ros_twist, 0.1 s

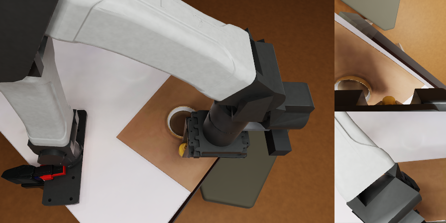R 243 -13 45, -6 0 -100, -4 -100 0, 21. Camera 194 -181 536, 3 45 -89, 100 -6 1

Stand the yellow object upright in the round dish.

twist: {linear: {x: -0.017, y: 0.140, z: -0.025}, angular: {x: -0.01, y: 0.00, z: 0.53}}
gripper: {position: 0.000}
